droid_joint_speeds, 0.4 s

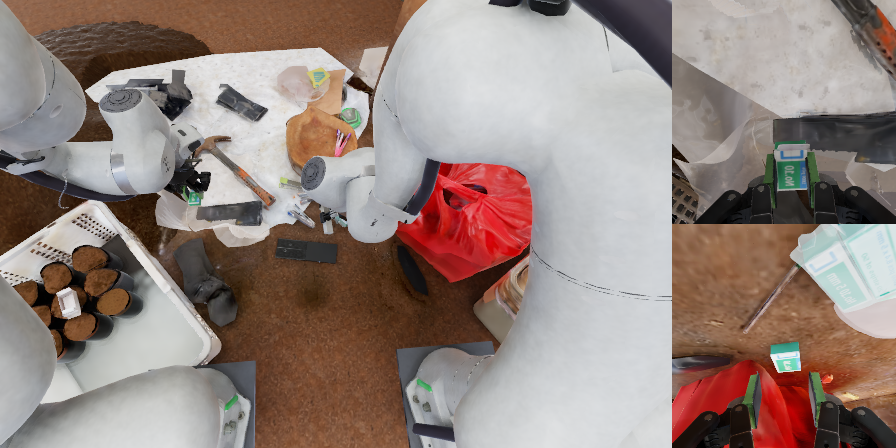R joints 15 43 4 -128 -69 141 -12, 419 -177 61, 6 -54 -84, 99 12 0, 46. L joints 16 38 -4 -130 11 167 3, 503 323 99, 1 -1 -100, -1 -100 1, 28. Camera 69 15 883, 38 -7 -92, -8 -100 5

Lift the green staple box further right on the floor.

[-0.01, 0.18, -0.09, 0.10, -0.13, 0.09, 0.08, 0.48, 0.50, -0.70, -0.10, -0.36, -0.23, -0.33, 0.61, 1.00]
